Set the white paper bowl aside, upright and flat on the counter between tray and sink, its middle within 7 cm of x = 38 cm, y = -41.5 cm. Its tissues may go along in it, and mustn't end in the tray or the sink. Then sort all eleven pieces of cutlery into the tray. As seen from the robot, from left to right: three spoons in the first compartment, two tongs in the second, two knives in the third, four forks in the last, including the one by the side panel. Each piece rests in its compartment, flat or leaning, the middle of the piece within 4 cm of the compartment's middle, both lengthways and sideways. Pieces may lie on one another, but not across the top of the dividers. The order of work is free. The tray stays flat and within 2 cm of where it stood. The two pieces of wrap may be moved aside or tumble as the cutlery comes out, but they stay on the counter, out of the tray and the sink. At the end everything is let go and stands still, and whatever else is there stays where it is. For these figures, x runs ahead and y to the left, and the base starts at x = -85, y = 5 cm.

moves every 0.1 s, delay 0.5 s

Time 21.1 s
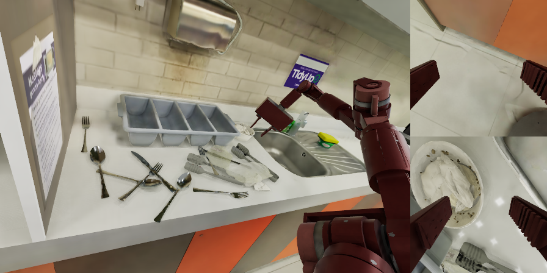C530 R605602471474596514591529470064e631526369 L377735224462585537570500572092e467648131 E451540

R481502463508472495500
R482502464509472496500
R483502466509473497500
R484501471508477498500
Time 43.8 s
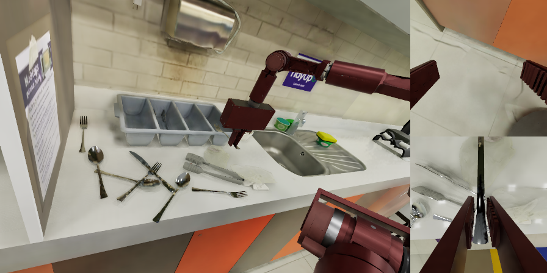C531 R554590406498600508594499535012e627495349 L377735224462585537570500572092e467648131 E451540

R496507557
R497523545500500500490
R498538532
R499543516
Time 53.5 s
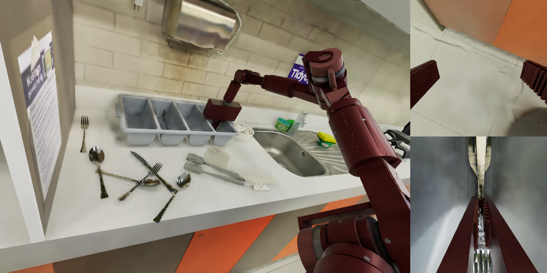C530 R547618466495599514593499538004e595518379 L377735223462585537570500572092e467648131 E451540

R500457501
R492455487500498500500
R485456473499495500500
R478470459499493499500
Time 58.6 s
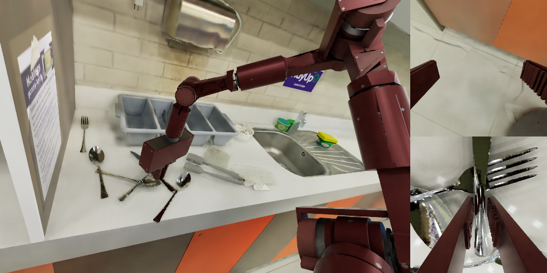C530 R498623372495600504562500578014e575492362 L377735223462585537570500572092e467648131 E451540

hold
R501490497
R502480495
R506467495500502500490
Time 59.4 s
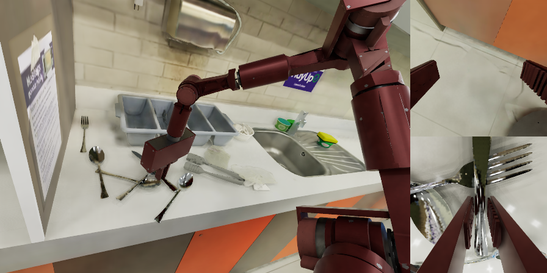C530 R500620372496600505562499579014e577490360 L377735223462585537570500572092e467648131 E451540

R523470546501511501490
R518482555500511501490
R513491560500510501490
R510498561501510501490
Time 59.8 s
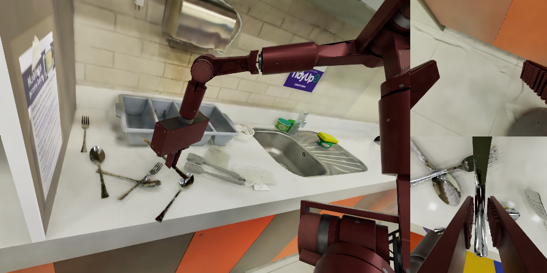C531 R509599372497600505569499573014e589485355 L377735223462585537570500572092e467648131 E451540

R509501561501509500490
R509501562500508500490
R508501562500509501490
R508503561501509500490
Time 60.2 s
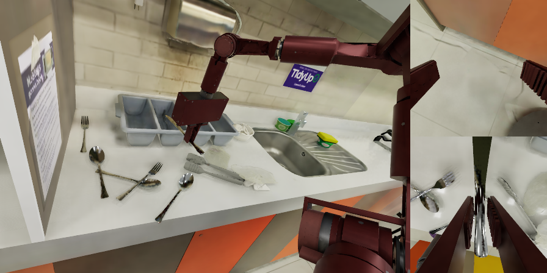C530 R515590392496600506578499562014e597486354 L377735223462585537570500572092e467648131 E451540

R508505561501509500490
R507519554500508500490
R507532545499506500490
R504543523498503499490
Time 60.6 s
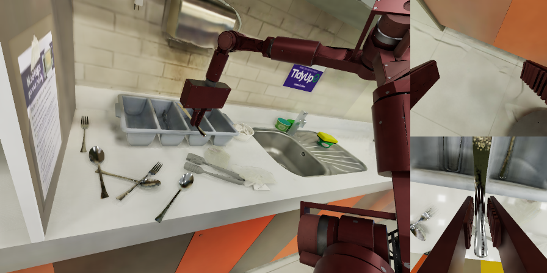C530 R519589423496600508587500549014e591494363 L377735223462585537570500572092e467648131 E451540

R501549504
R500543499
R501534500498500500490
R501525500
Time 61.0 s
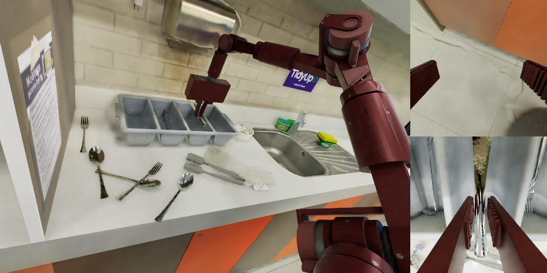C530 R521594445497600509592499540014e584502371 L377735223462585537570500572092e467648131 E451540

R500518500
R499509500
R500502500
hold
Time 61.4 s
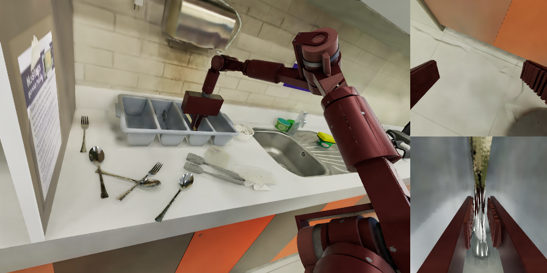C530 R522614448498600507592499538014e580511377 L377735223462585537570500572092e467648131 E451540

hold
R500500500500500500516
R500499500500500500516
R500490500500500500505
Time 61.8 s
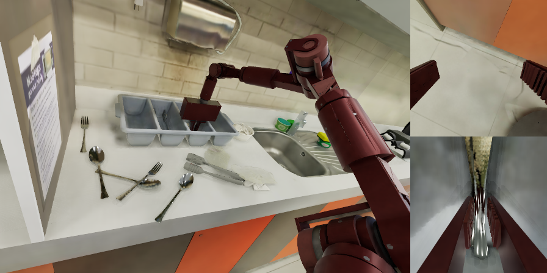C530 R522619448498600506592499538014e579514378 L377735223462585537570500572092e467648131 E451540

R500481500
R500468500501500500500
R499459500502500500500
R493456487502503501500
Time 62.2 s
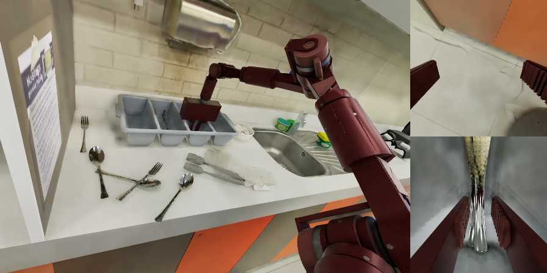C530 R522619448498600506592499538030e580513378 L377735223462585537570500572092e467648131 E451540

R488455475502506501500
R482471461502509501500
R477487450502512500500
R476497447501512500500
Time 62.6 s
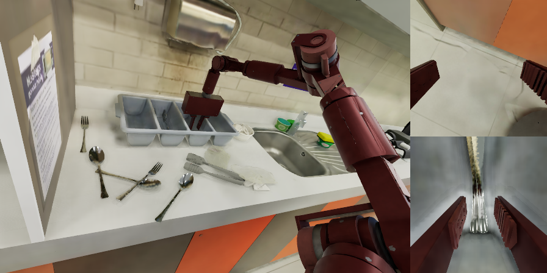C530 R522609448498600506592500538029e581510376 L377735223462585537570500572092e467648131 E451540

R476504446501511500500
R477506446501511500500
R477506447501512500500
R476507447501512500500
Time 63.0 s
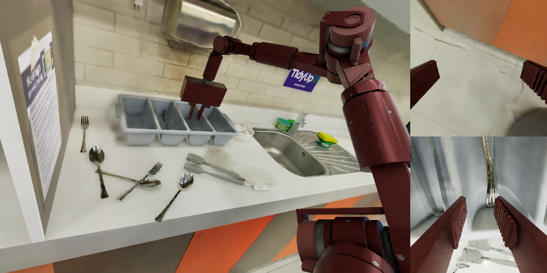C530 R515595431498600510597499523029e583497367 L377735223462585537570500572092e467648131 E451540

R476508446501511499500
R476507446501512499500
R476507446501512500500
R477507447501511500500
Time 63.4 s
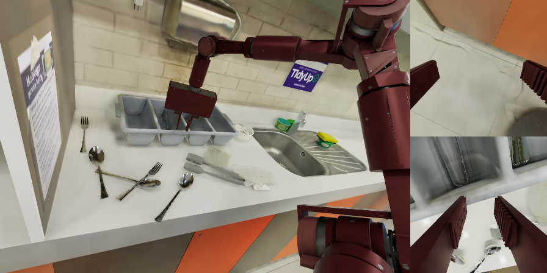C530 R507597411500599511600499507029e579489359 L377735223462585537570500572092e467648131 E451540

R478507448500511500500e476494483
R479506453500510500500e479498487
R481506458501509499500
R485505465501507499500
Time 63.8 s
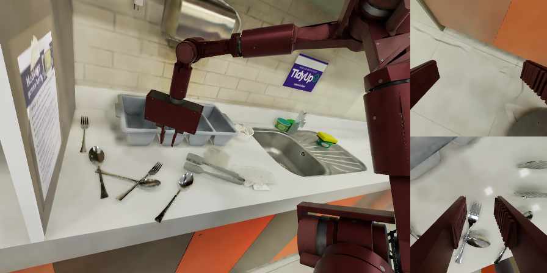C530 R496601385503599513599499484029e568481348 L377735223462585537570500572092e467648131 E451540

R488504471500506500500e487502495
R491503479500505500500e493504502
R492502484500503500500
R496501492
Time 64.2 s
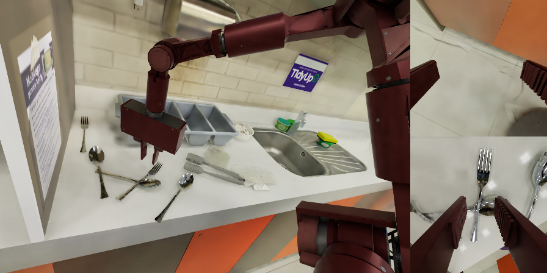C530 R487603364506599513594499467029e559479341 L377735223462585537570500572092e467648131 E451540

hold
hold
hold
R501509500
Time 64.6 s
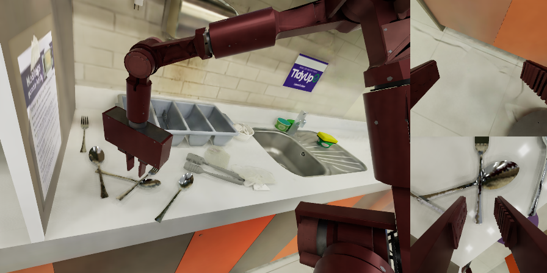C530 R483604354506599513592500460029e554479338 L377735223462585537570500572092e467648131 E451540

R501517501500501500500
R501526500500502500500
R501532500500502500500
R501529500e487514512
R501524500e489513512
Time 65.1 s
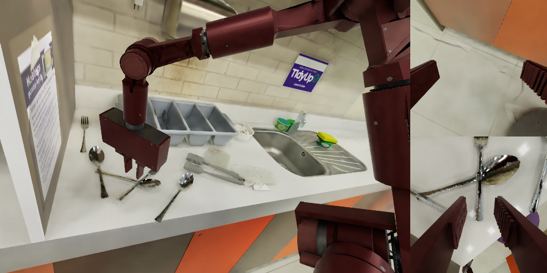C530 R482606353506599512592499460029e551480338 L377735223462585537570500572092e467648131 E451540

R500517500
R500511500
R500506500
hold
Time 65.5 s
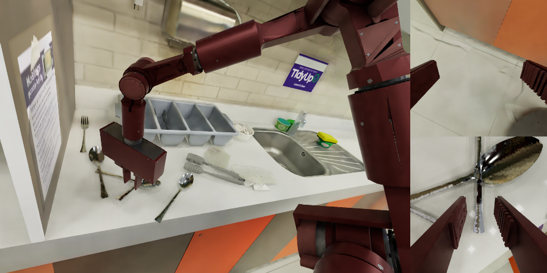C530 R483618354507599513591499458029e547483340 L377735223462585537570500572092e467648131 E451540

hold
hold
R501500500500501500472
R500500500500501500472
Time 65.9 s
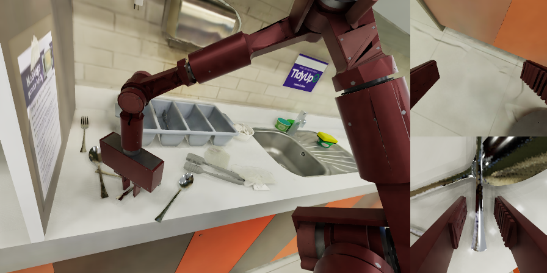C530 R482623353506599512591500458029e544486343 L377735223462585537570500572092e467648131 E451540

R502501501500501499493
R501500501500500500493
R500500500500500500493
hold
hold
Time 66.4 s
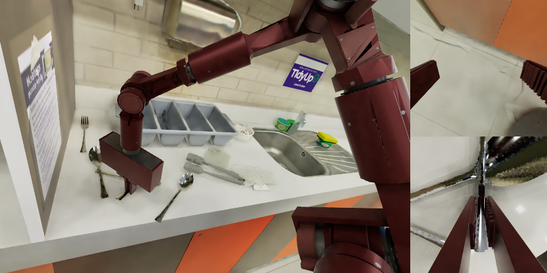C530 R482623353506599513590500457008e544486343 L377735223462585537570500572092e467648131 E451540

R501489501
R501478501
R505467508500498500493
R510460516500496500493
R519461531500494501493
R527465542500491501493
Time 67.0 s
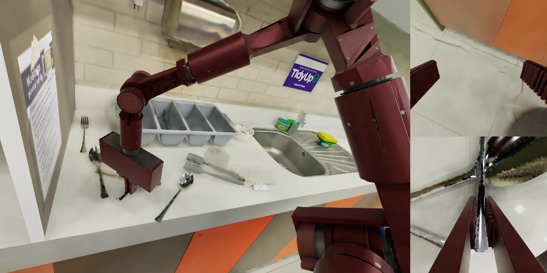C530 R483622353507599512590499457008e545485342 L377735223462585537570500572092e467648131 E451540

R530469547499490501493
R531470547499490501493
R533476550499490500493
R533482551499490500493
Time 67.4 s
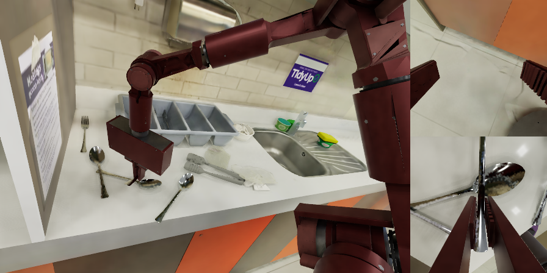C530 R487607360506599512593498464008e558481344 L377735223462585537570500572092e467648131 E451540

R534488552499490501493
R535492553499489501493
R536496553499489500493
R536499553499490500493
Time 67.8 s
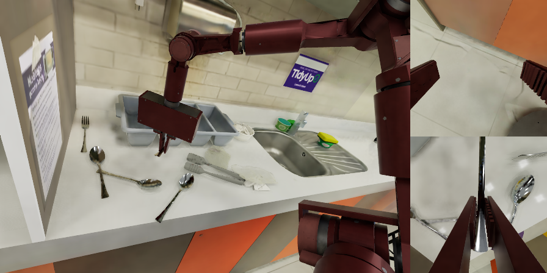C530 R499595379504599512598499478008e575481350 L377735223462585537570500572092e467648131 E451540

R536501553499489500493
R536501553499489500493
R536501553499490500493
R536501552499489500493
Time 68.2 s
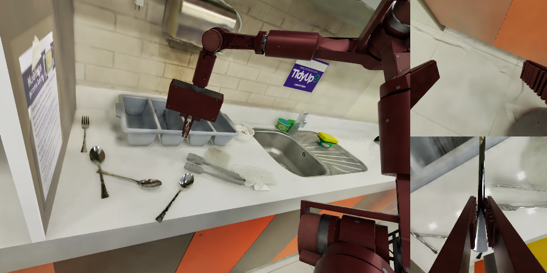C530 R515589405501599511600499499008e591488358 L377735223462585537570500572092e467648131 E451540

R536502553499489500493
R536503553499490500493
R534514549499490500493
R531526544499491500493
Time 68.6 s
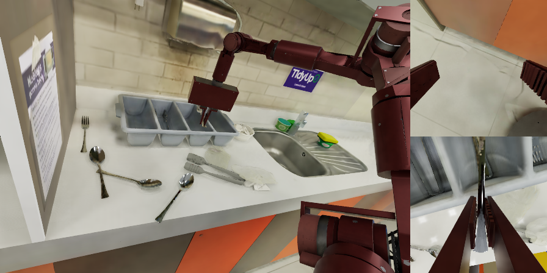C530 R529589429499600510599499517008e598497365 L377735223462585537570500572092e467648131 E451540

R517539524500496500493
R505549505
R501543500
R501535500
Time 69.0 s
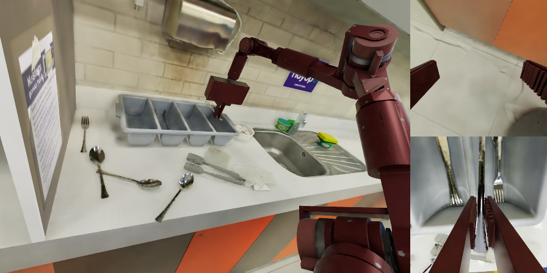C530 R545591452498600509594499534008e599506372 L377735223462585537570500572092e467648131 E451540

R500525499
R500518499
R500509500
hold
